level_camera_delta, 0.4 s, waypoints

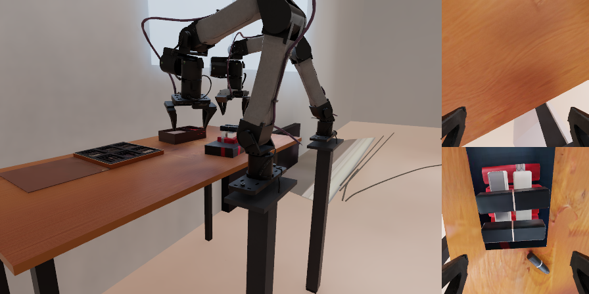R 51 138 1116, -3 100 -1, -88 -2 48, 89. L -94 140 823, -8 98 20, 93 0 37, 89. Camera 287, 0 24 97, 100 0 0

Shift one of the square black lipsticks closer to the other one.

R505509498501498496501 L501493505504501501501
